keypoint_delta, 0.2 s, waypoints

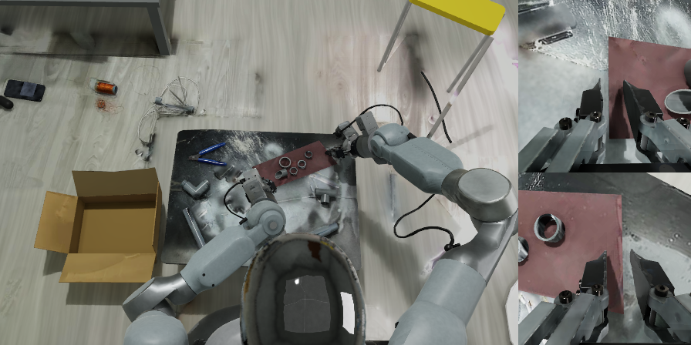R 249 1267 652, -40 85 33, 83 18 52, 19. L 17 1269 550, -6 73 68, 89 -26 37, 18. Camera 1282, 1 91 41, 100 -2 0

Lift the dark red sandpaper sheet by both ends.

R502498502504501503496499498 L501498501496499500504497504
